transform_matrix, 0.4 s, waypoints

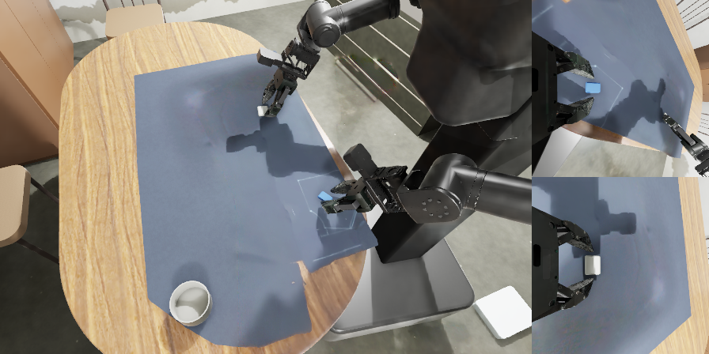R 252 -406 9, 49 -3 -87, -6 -100 0, 67. L 134 -12 14, 40 -47 -79, -77 -64 -1, 49. Camera 390 397 749, -10 -57 -82, -99 17 1
right matrix: 0.872 -0.059 0.486 0.252 -0.050 -0.998 -0.031 -0.406 0.487 0.003 -0.874 0.009; gripper: 0.067
left matrix: 0.504 -0.768 0.396 0.134 -0.609 -0.641 -0.468 -0.012 0.613 -0.005 -0.790 0.014; gripper: 0.049

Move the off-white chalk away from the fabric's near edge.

right matrix: 0.871 -0.057 0.488 0.254 -0.049 -0.998 -0.029 -0.406 0.489 0.002 -0.872 0.005
left matrix: 0.504 -0.767 0.398 0.134 -0.606 -0.642 -0.470 -0.013 0.616 -0.004 -0.788 0.010
